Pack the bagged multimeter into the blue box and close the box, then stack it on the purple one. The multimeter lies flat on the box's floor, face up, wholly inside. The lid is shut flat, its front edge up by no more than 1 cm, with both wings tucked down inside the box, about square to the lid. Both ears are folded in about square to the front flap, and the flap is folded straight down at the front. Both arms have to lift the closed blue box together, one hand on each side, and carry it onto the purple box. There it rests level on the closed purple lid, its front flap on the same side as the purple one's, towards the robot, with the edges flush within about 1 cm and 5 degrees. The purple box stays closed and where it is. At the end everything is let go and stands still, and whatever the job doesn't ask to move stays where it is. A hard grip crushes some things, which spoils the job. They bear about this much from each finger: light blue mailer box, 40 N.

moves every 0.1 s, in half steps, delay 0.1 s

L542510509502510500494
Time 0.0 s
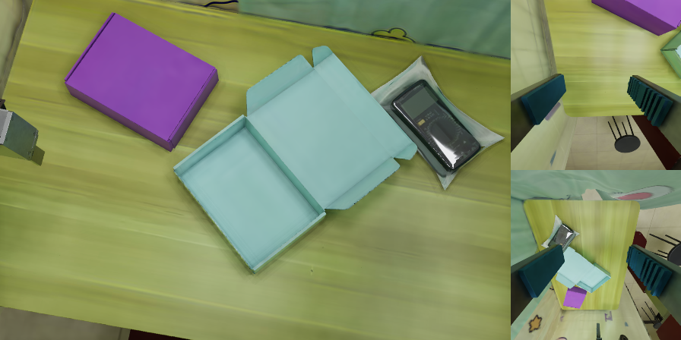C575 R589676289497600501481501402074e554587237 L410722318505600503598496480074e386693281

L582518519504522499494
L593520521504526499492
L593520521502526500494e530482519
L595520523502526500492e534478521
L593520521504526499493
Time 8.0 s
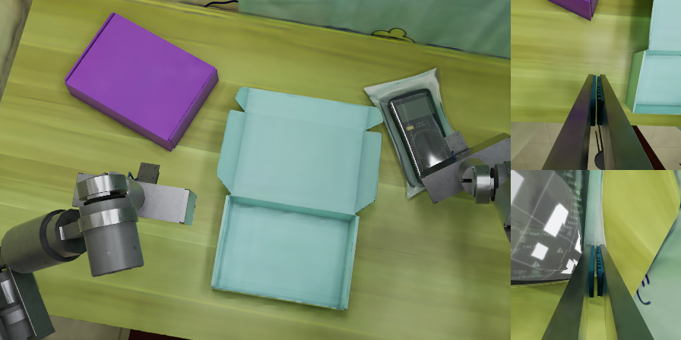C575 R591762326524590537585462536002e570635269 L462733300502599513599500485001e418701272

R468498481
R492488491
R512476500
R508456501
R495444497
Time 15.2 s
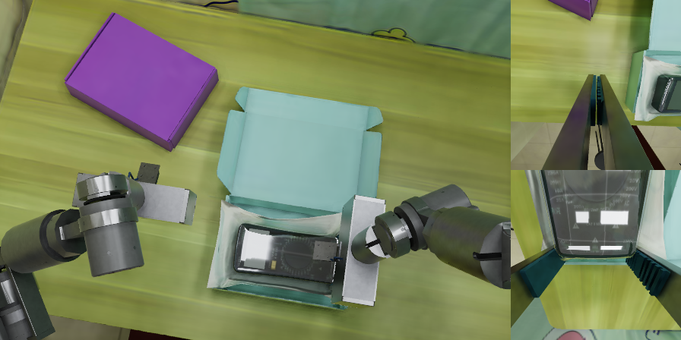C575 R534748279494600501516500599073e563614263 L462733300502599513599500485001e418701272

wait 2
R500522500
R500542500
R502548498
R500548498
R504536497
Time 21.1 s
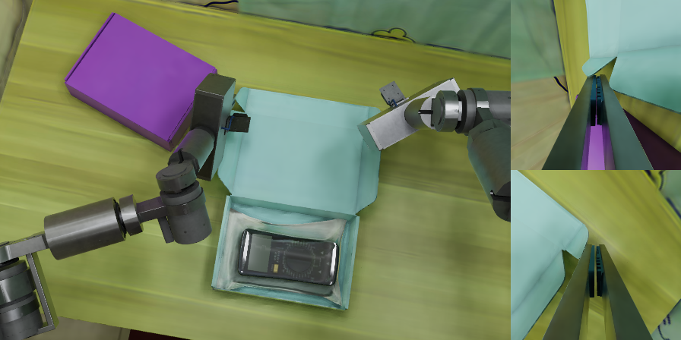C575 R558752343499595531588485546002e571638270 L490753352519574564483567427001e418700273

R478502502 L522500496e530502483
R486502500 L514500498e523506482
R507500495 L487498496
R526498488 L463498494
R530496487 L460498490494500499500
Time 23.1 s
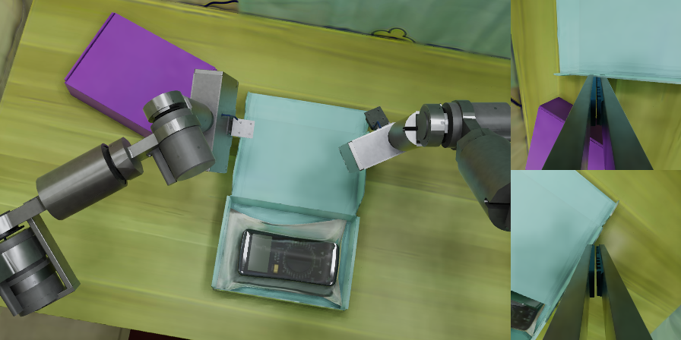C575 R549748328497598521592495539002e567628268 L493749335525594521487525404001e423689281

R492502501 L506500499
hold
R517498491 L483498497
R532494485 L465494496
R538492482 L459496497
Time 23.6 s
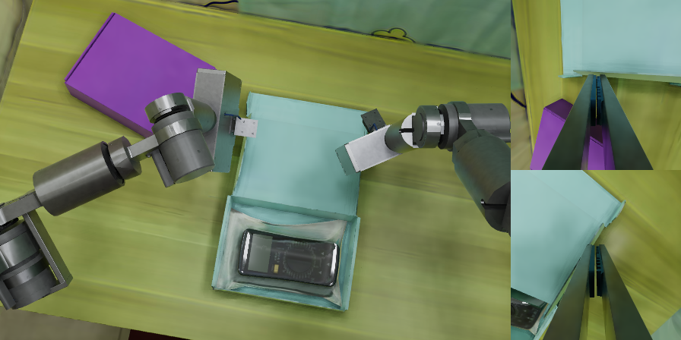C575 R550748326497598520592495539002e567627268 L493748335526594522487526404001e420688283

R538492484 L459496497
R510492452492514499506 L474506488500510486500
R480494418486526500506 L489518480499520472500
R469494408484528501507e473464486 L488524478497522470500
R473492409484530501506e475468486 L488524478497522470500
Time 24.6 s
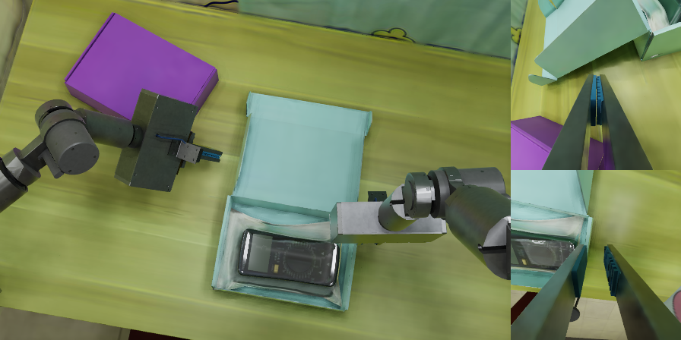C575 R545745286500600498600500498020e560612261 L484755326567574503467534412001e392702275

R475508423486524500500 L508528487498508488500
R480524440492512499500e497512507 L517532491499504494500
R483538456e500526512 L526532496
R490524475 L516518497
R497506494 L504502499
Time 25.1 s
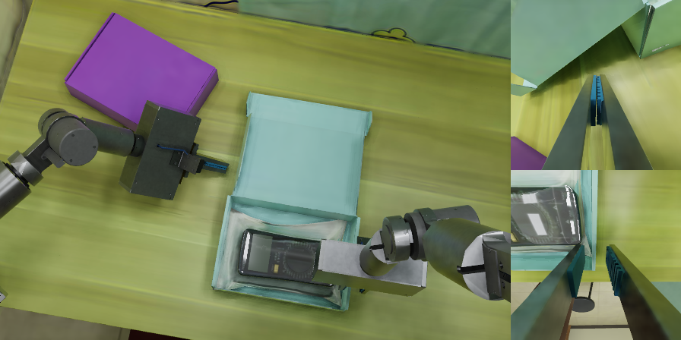C575 R539750270499600490599500484024e557613261 L487763323573568499466536413001e393703273

hold
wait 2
R500514500 L506502499
R500528498 L514500498
R499534496 L516500499
R497534496 L516500499
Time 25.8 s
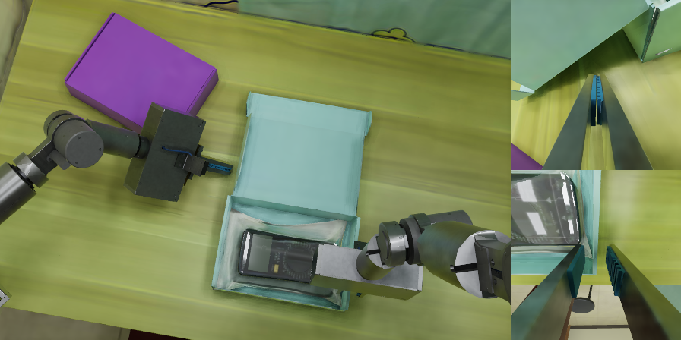C575 R539754270499600490599500485024e557617263 L489763323573568499466536413001e394703273

R499520496500500500489 L516500497
R500506498500500500489 L516500497
R500502500500500500488 L516500499
R500500500500500500490e513504506 L516500499
Re515502506 L521478515489492492500
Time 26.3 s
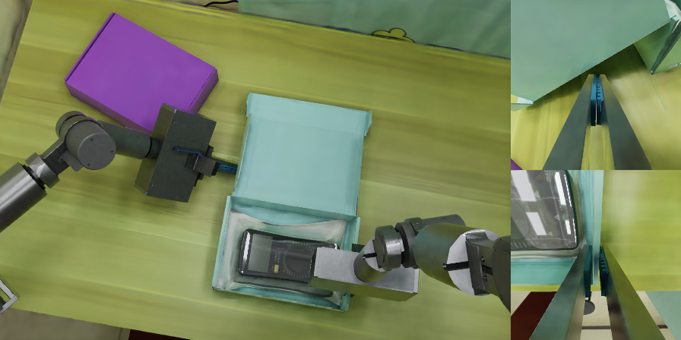C575 R539758269499600491599500484007e556620264 L493763322573568499466536413001e398703274

L526456532479486483500
L524444537478484479500
L522440533478484477500
L516438522478484479505
L510432514477486482505
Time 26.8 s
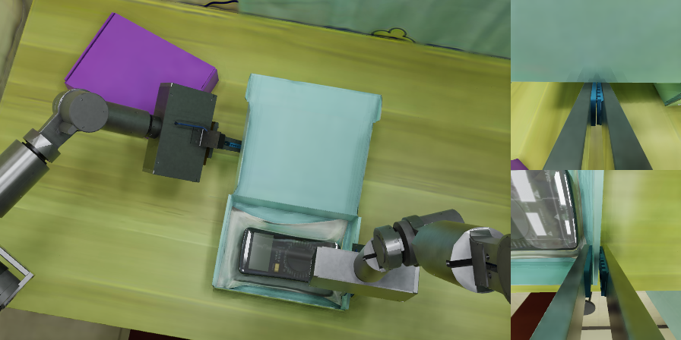C575 R539758269499600491599500484007e557620264 L498752329583555497482522404001e402699277

L506434499479488481500
L502434488481488483500
L498440478481490485500
Re513504504 L497444470481492485500
Re513504504 L498446462481492485500
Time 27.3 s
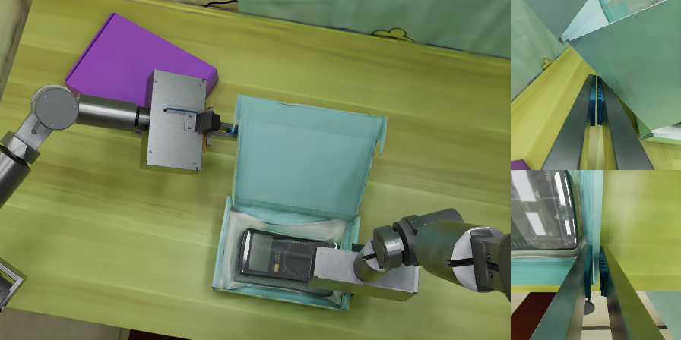C575 R539758269499600491599500485007e558621264 L500733328592540499496505400001e398703273

L497450456481494485500
L494462448484496490500
L493472444487498496500
L492480438492500499500
L492484437494500501500
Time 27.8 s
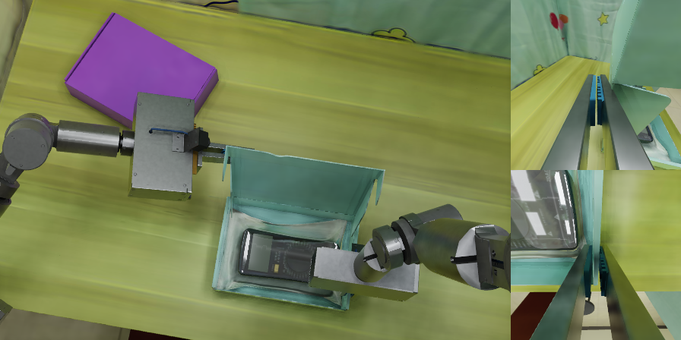C575 R539758269499600491599500485007e559621265 L499721314595530498501490401001e392709264

L496494464e498514474
L499500492e507506491
hold
hold
hold
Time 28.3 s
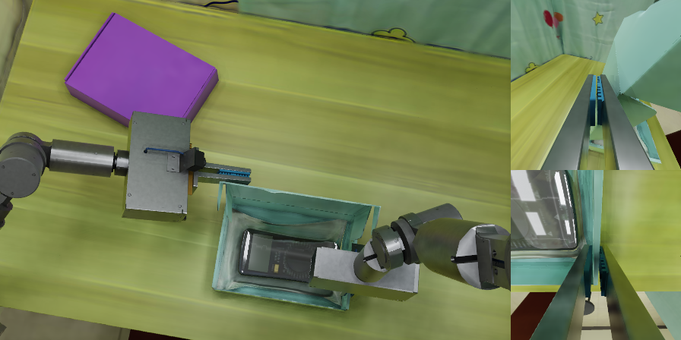C575 R539758269499600491599500485007e559621265 L498720308595531497501487401001e390712259

R500500500500500500513
R500500500500500500513
hold
hold
hold
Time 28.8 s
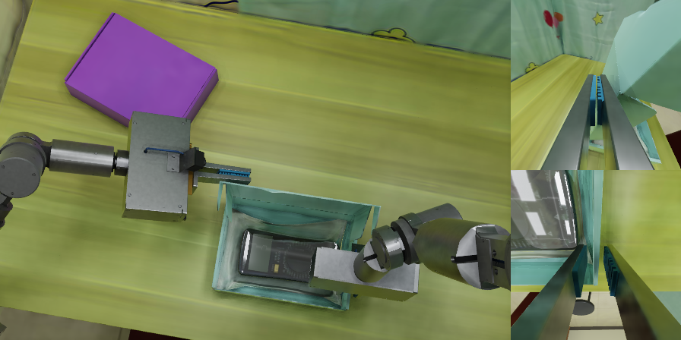C575 R539758269499600491599500485019e560620265 L498720308595531497501487401001e390712259

hold
R500478500
R502456500
R522454500506504499500
R542460499510508498500
R569470499516514497490
R589478498521518494490
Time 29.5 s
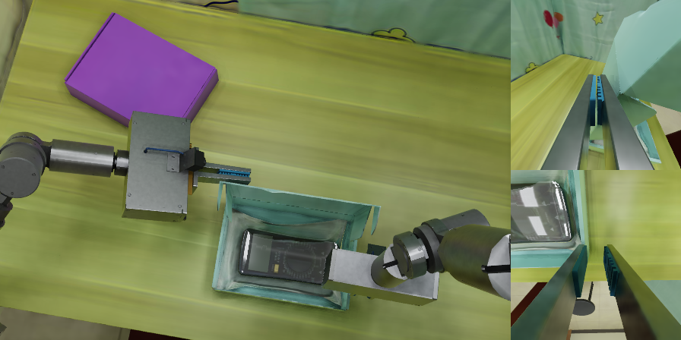C575 R545748269499600496598500481016e563611261 L498720308595531497501487401001e390712259

R595480497523518494493 L495504472501504508500
R593480497524518496495 L493508446504508513500
R552490497512510498500 L492514440507510515500
R510498500 L490516441505510517500
L491522443505510517500
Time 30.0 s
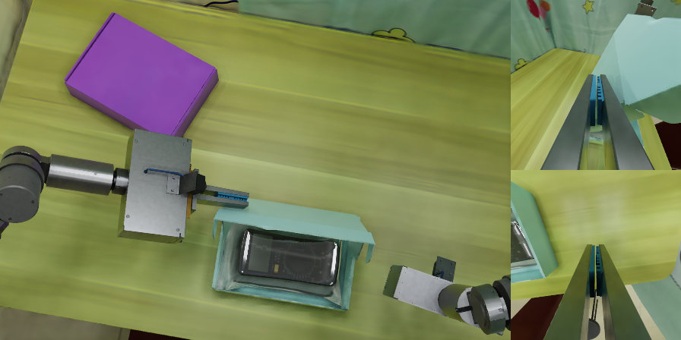C575 R565744268503599512595501468001e571604258 L497721298591540493496491401001e388712258

L491528447507510515500
L490536449505512515500
L490540451503512516500
L493544457503510516500
L493546459504510513500
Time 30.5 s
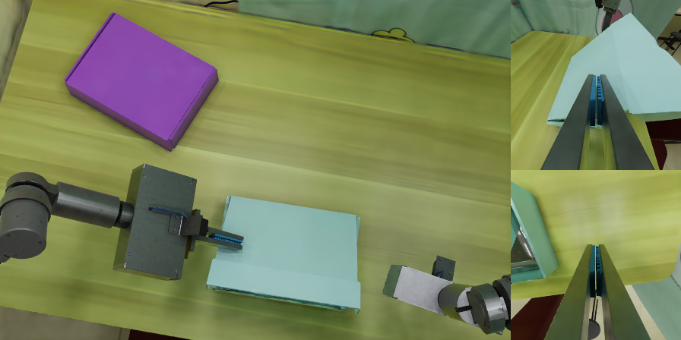C575 R565744268503599512595501468001e571604258 L494730284583554486487494401001e386713256

L492550465504512513500
L493554471502512514500
L494552479502510512500
L495548483502510512500
L496540488502508510500
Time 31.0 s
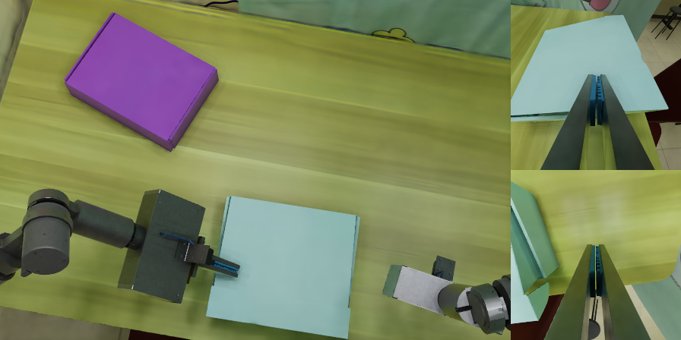C575 R565744268503599512595501468001e571604258 L492744275574564479478494403001e387714255

L499534492501508508500
L499522496501504504500
L500510498
L500508500500502502500
L500508500
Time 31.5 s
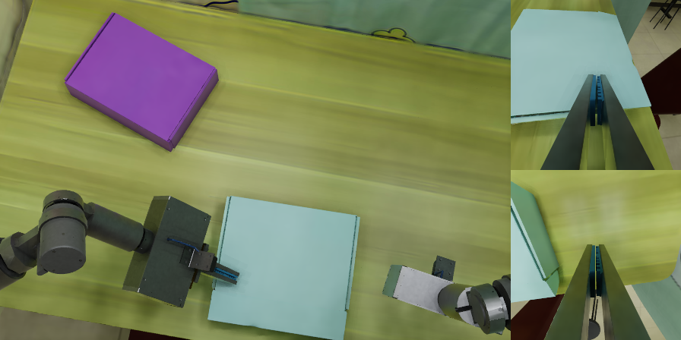C575 R565744268503599512595501468001e571604258 L492751274569568476473494404001e388714256

L500506500
hold
hold
hold
R458502489499498508500
R415504475499496516500
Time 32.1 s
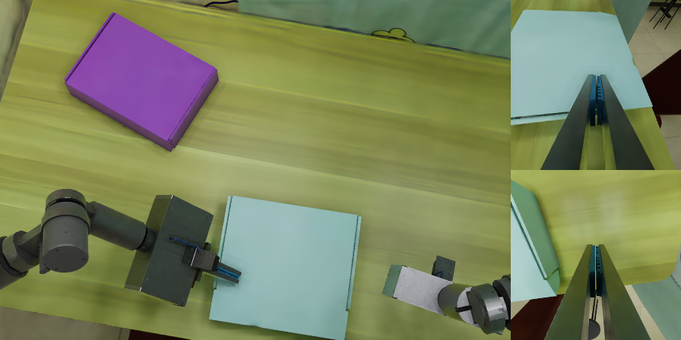C575 R563744268502599512595502468001e571604258 L493751274569568476473494404001e389714256

R404504471497494519500
R404504471497494519500
R404506471497494519500
R404506471497494519500
R406508473497494519500
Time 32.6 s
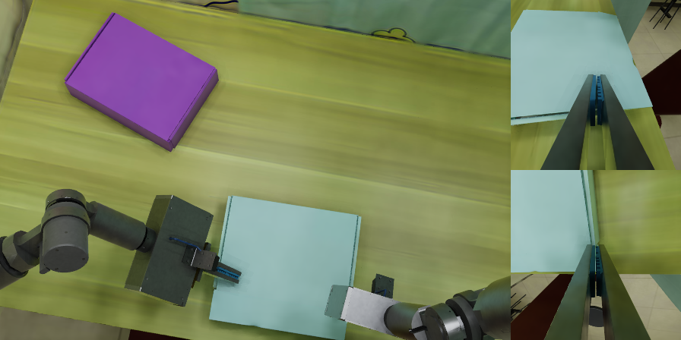C575 R537745260484598509595518473001e568609261 L493751274569568476473494404001e389714256

R410510472497494519500
R444520481498496512500
R476532492
R491536495
R497536496
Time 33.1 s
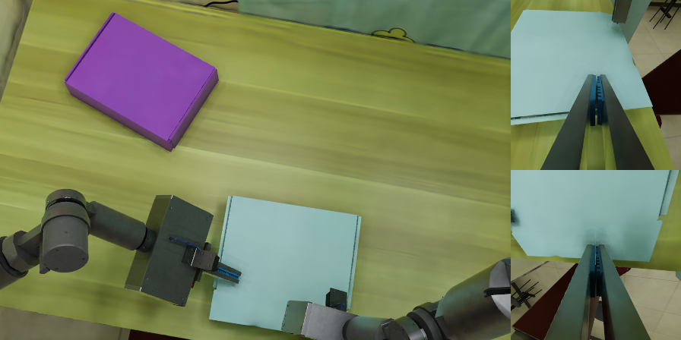C575 R521751255473596507593528476001e566618265 L493751274569568476473494404001e389714256

R501534504
R501532508
R502526512
R504520513
R504512513
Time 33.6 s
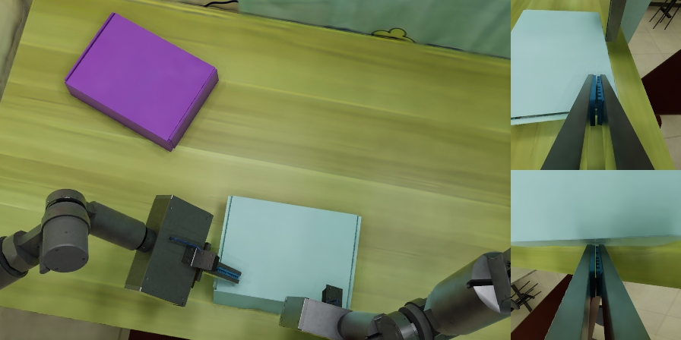C575 R521759258472596507593529476001e565627268 L493751274569568476473494404001e389714256

R502508512
R502504510
R502502510
R501502506e512506502
hold
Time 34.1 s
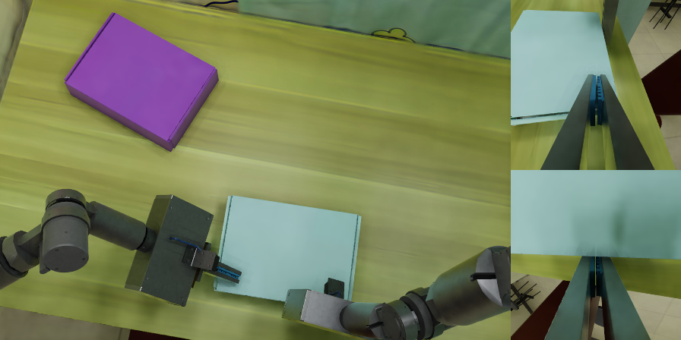C575 R522761260473596506593528477001e567628268 L493751274570568476473494404001e389714256

hold
hold
hold
hold
R504476489 L488484502
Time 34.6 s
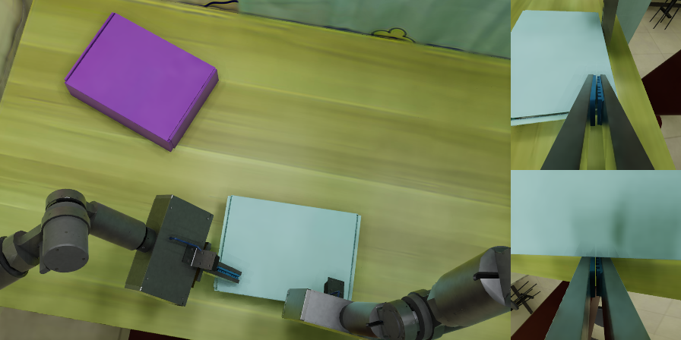C575 R522761260473596506593528476001e568628268 L493751274570568476473494404001e389713257

R508454476 L479466506
R526444496506498497500 L471476521510494514520
R544438519512498496500 L467492534523490529520
R562460545525496492500 L466500538530490532525
R577486564534494486500 L466500540530488532521
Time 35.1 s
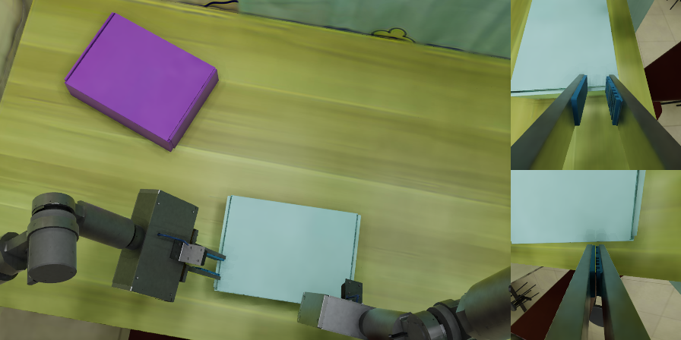C575 R529748261475596513594527479001e571617265 L485748279559580488478501402029e389712260

R580496566536494484500 L470504537528488532526e549504500
R578496566536494486500 L473506535528488532521e561510488
R552516544525496490500 L487524522517492519507
R524538520513498494500 L500540510507498507500
R505554505e504566522 L505552503e509522456
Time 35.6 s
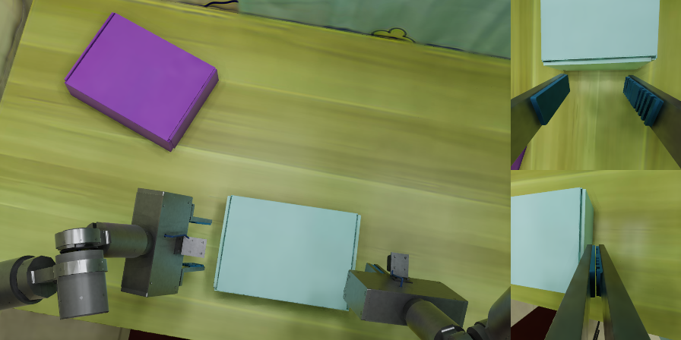C575 R547749277485590540597521490001e568619265 L479751288538592511485518403065e399713260

R498562500e513572520 L510558498e515526445
R488538500 L519534495
R478510502 L524506496
R478500502 L522498496e535506476
R482500501e504502501 L518500497e534508470
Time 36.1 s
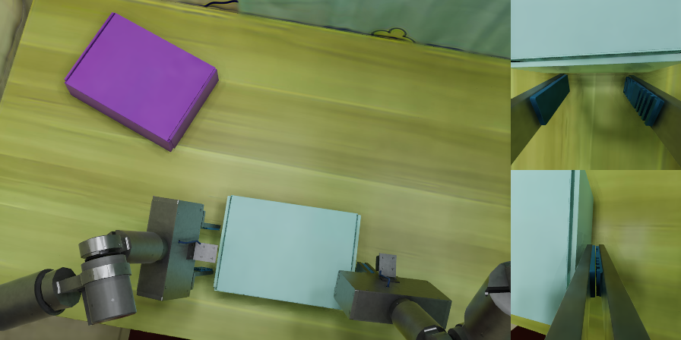C575 R544759278485590541598520491001e567630268 L483760287537592512485518403065e402716252

R484500503e511504502 L517500495
R484500503498502500505 L516500499
R488500500498500500505 L514500498
R490500500500498502505 L510498498e514504486
R492484499500498502505e520492501 L508482499e518502487
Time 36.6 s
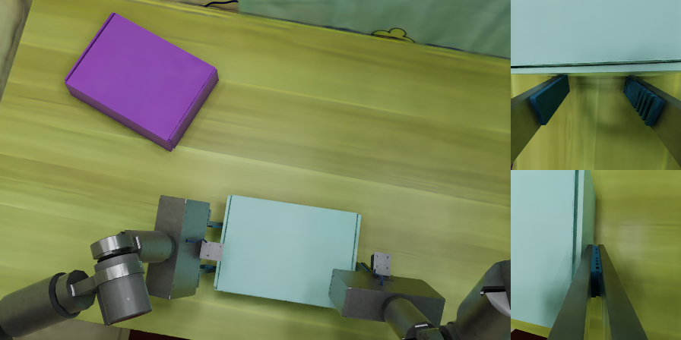C575 R544759278488591540598518490000e567629268 L483761288534593513484519403065e408716250

R494468499500500502505e524476498 L510468496
R494452503501500504505 L508450497
R492440503499498506505 L508438499
R494436503499498508505 L508436499
R494436503499498506505 L508436499500500500500
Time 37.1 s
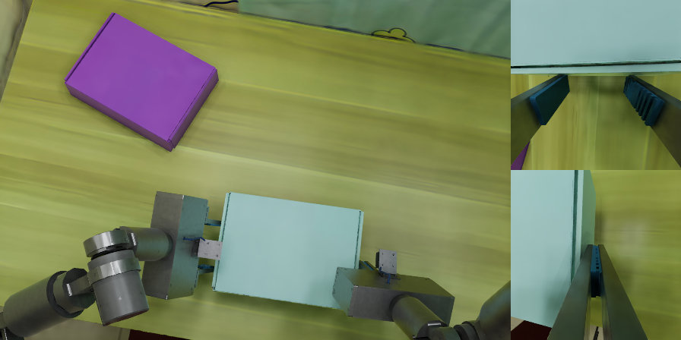C575 R544749278485591539598520491000e573620266 L483750287534593512485518403065e413715250

R494464503501500504505 L510462498
R494490503500500502505 L510488498
R492498499500500502505 L508498499
R492498499500498502505 L508498499
R494498501500498502505 L508496499
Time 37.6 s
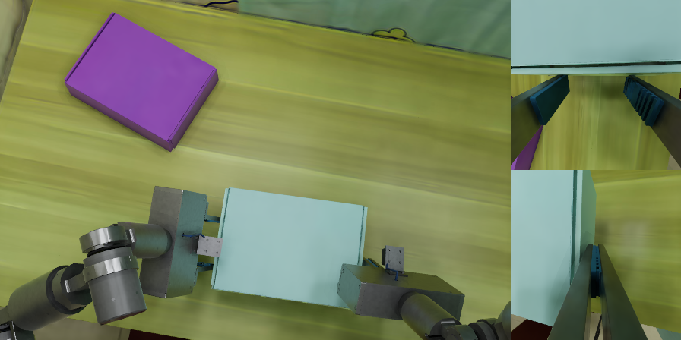C575 R544743278484591539597522491000e576613264 L483744287532594512485518403065e417713253

R494498501500500502505 L508496497
R492498499500500502505 L508496497
R492498499500500502506 L508498499
R475488518499502506505 L489488522500502498500
R455478536499502508505 L473478543500506500500
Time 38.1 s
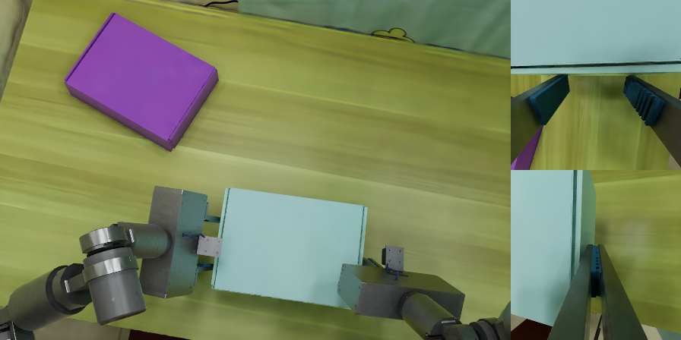C575 R543742279483591538597522490000e577613264 L483744288533594512485517403065e416713254

R446480543498504511505 L464480555500506500500
R443486546496506513505 L459484559500506500500
R437492549498506514505 L454490566500508502500e449474561
R433498551499506516505 L453496573500510502500e443468562
R431500552497508517506 L452498575502512502500
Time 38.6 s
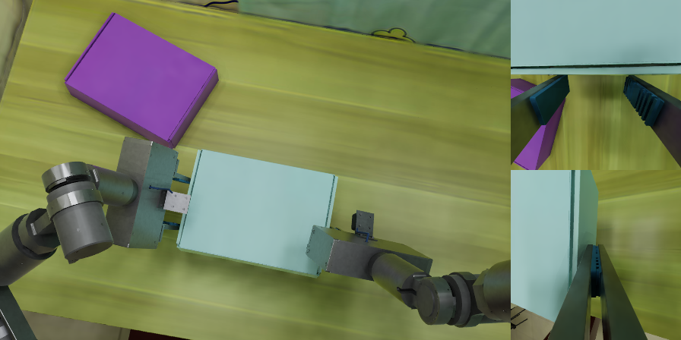C575 R529740291475589537594532485000e576613263 L470741305530595510478517404065e408708266

R432498554497508517506 L451496573502510502500
R432498554499508516505 L451496573500510502500
R433500551499508516505 L453496573500510502500
R431500552499508516505 L453496573502510502500
R432500554499508516505 L453498571502510502500
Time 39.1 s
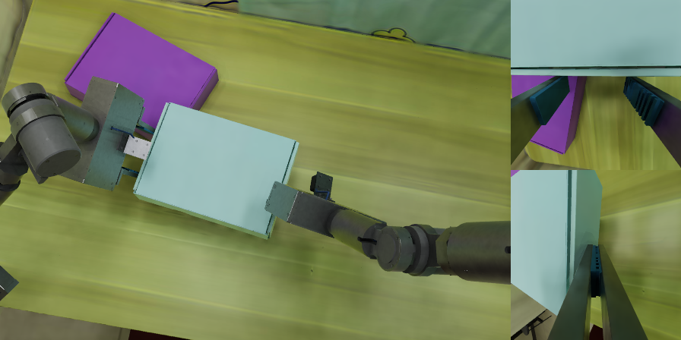C575 R512740306465586538587545478000e574621267 L454741325527596508468517407065e397699278

R431500552499508516505 L453498571500510502500
R432498554499508516505 L455498572500510502500
R432498554499508516505 L455496572502510502500
R431500552499508516505 L455496570502510502500
R430500552501508516505 L455498570500510502500
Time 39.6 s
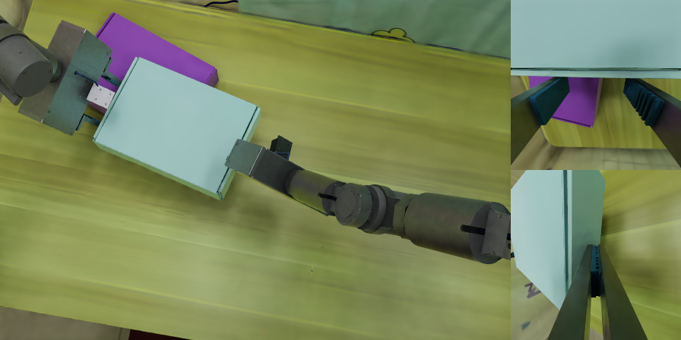C575 R494741321456580540577557472000e568633270 L438741346523597508458517411065e392687287

R431498552501508516505 L455496572502510502500
R450506539500506512505 L472500551502508500500
R465512524501504508505 L487508533
R481518509501502504505 L500516514
R492522501498500502505 L508518501
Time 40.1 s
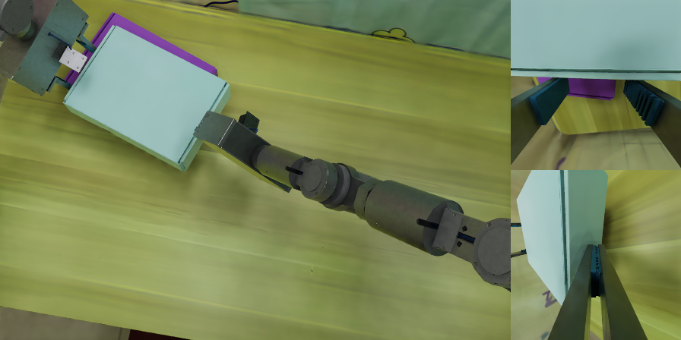C575 R481743331450575543570565469000e562645270 L428743360521598508452517414065e393674294

R496518501498500502505 L510520496
R496514501500502502505 L510516496
R498508500500502500506 L510510496
R498504500500500500505 L509508494
R502500498500500502505 L506504499
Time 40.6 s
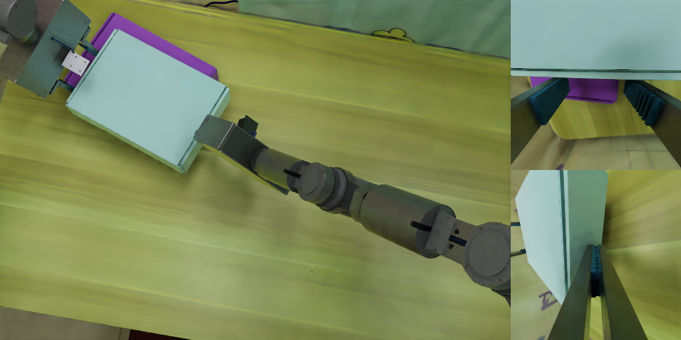C575 R481747331450575543570565469000e562649270 L428747361521597508451517415065e393675294

R507498495500500502505 L500500502
R511498494500502500505 L497498505
R511498494500502500505 L493498505
R515498493500500500505 L489498508
R520500489500500500505 L482500511
